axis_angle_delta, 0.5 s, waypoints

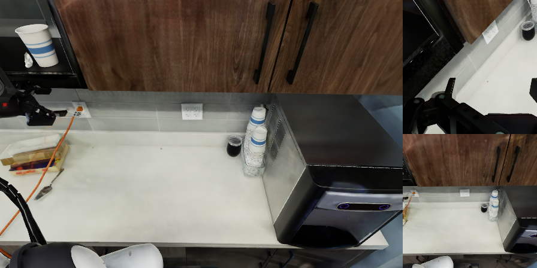R 396 206 623, 74 -48 -48, -66 -64 -39, 89. Camera -150 -208 1004, 73 -2 -68, -1 -100 2

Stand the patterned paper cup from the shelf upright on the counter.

position: 4.5 9.6 8.9; rotation: -0.66 -0.07 0.75 33.0
